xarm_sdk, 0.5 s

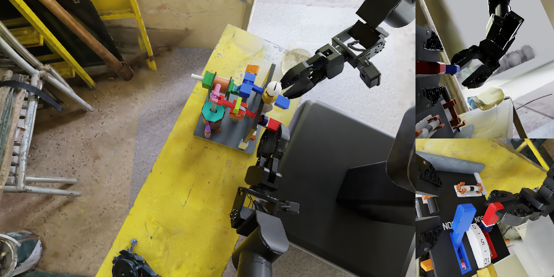R 246 -92 134, 52 81 -25, 46 -2 89, 30. L 226 29 153, 12 -99 0, 40 5 -92, 18. Camera 314 268 913, 9 -18 -98, -90 -44 0
right.set_servo_cartesian([246.4, -92.2, 133.8, 106.0, -22.9, 140.8])
right.set_gripper_position(308)
left.set_servo_cartesian([225.9, 29.1, 153.2, -89.9, 23.5, -172.9])
left.set_gripper_position(183)

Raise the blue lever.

right.set_servo_cartesian([244.3, -93.9, 136.8, 97.0, -10.0, 157.1])
right.set_gripper_position(351)
left.set_servo_cartesian([218.1, 28.9, 189.9, -90.0, 6.1, -172.8])
left.set_gripper_position(0)
